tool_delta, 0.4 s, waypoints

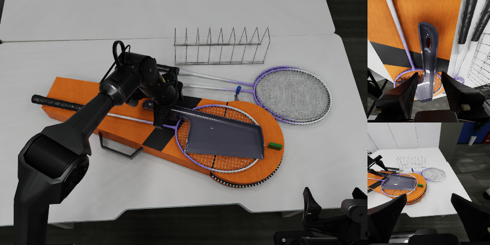R 323 662 126, -1 51 86, 100 3 0, 100. L -5 788 384, 33 94 3, 25 -12 96, 53. Camera 908, 2 92 40, 100 -2 0

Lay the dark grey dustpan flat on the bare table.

L499499522503500499499
